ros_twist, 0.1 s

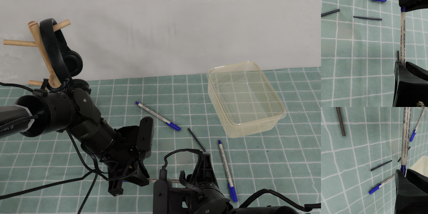R 234 -19 107, 59 3 -81, 81 -7 58, 9. L 249 92 104, -22 -48 -85, -97 8 21, 8. Camera 35 38 641, 60 2 -80, -1 -100 -4

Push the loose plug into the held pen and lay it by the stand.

right_twist: {linear: {x: -0.004, y: -0.003, z: 0.000}, angular: {x: 0.03, y: -0.03, z: 0.01}}
right_gripper: {position: 0.021}
left_twist: {linear: {x: 0.000, y: 0.000, z: 0.000}, angular: {x: 0.00, y: 0.00, z: 0.00}}
left_gripper: {position: 0.000}
